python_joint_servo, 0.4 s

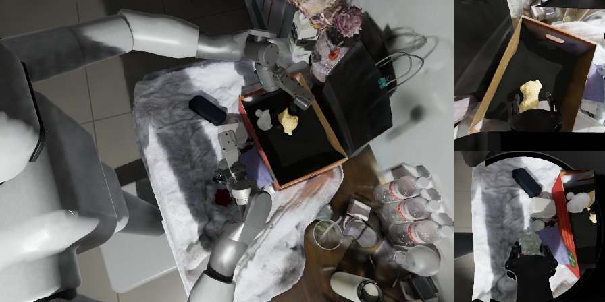R joints 27 34 -48 -102 -7 46 63, 353 -23 100, 4 52 -85, 100 -9 -1, 41. L joints -64 18 73 -45 -28 32 -47, 595 62 87, 23 -49 -84, -91 -42 0, 71. Camera 267 -220 969, 11 27 -96, 92 -39 0
right.servo_j([0.472, 0.590, -0.830, -1.789, -0.130, 0.799, 1.094])
right.gripper.move(0.041)
left.servo_j([-1.111, 0.322, 1.275, -0.780, -0.486, 0.552, -0.828])
left.gripper.move(0.071)

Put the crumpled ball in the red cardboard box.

right.servo_j([0.609, 0.591, -0.826, -1.692, -0.065, 0.801, 1.128])
right.gripper.move(0.000)
left.servo_j([-1.115, 0.485, 1.202, -1.085, -0.562, 0.809, -0.768])
left.gripper.move(0.072)
